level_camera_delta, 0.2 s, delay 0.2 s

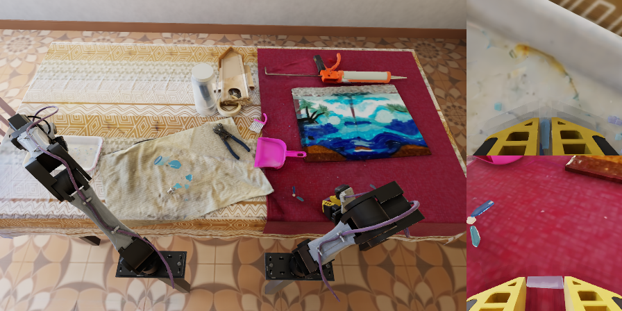R 343 933 358, -43 51 74, 88 3 48, 24. L -648 941 553, -15 93 33, 91 0 42, 4. Camera 955, 1 87 50, 100 -1 0

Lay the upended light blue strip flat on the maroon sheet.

R504509502505502500496 L500500500500500500496
